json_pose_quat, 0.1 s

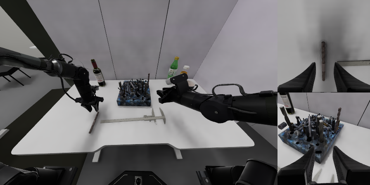R 314 -130 186, 78 44 -44, 49 -87 0, 32. L 287 257 68, -19 -1 -98, 1 -100 1, 32. Camera 17 -11 456, 73 0 -68, 0 -100 0
{"right": {"position": [0.314, -0.130, 0.186], "rotation": [0.135, -0.819, -0.217, -0.514], "gripper": 0.032}, "left": {"position": [0.287, 0.257, 0.068], "rotation": [0.004, 0.996, 0.006, -0.094], "gripper": 0.032}}

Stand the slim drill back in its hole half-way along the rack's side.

{"right": {"position": [0.311, -0.130, 0.186], "rotation": [0.134, -0.820, -0.218, -0.511]}, "left": {"position": [0.286, 0.259, 0.066], "rotation": [0.000, 0.994, 0.010, -0.111]}}
